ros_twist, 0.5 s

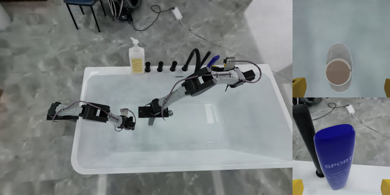R 259 -753 632, 91 6 -41, 7 -100 2, 76. L 13 -84 236, 47 -3 -88, -7 -100 0, 79. Camera -235 -241 1383, 35 -2 -94, -3 -100 1

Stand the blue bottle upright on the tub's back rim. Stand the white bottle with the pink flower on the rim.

right_twist: {linear: {x: 0.067, y: 0.004, z: -0.032}, angular: {x: 0.00, y: 0.00, z: -0.01}}
right_gripper: {position: 0.076}
left_twist: {linear: {x: 0.011, y: 0.002, z: -0.091}, angular: {x: 0.00, y: -0.01, z: 0.02}}
left_gripper: {position: 0.078}
